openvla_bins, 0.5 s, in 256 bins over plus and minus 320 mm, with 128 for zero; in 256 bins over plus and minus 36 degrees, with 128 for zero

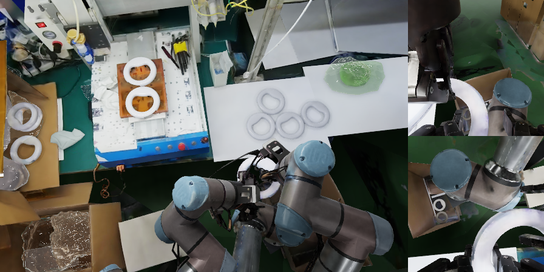R 227 133 844, 0 28 96, -100 2 -1, 29. L 170 185 824, 68 19 71, -1 97 -24, 56. Camera 1220, 0 -28 -96

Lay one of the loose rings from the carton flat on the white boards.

131 128 128 128 128 128 0 125 127 120 128 128 128 162
